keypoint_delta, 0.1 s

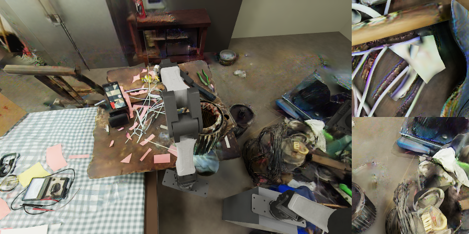R 596 517 281, 45 66 60, 80 -1 -60, 47. L -47 641 482, 11 97 23, 67 10 -74, 45. Camera 728, -1 84 54, 100 1 0

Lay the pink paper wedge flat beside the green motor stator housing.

R500500500503500497496500502 L493489472506498510477502490
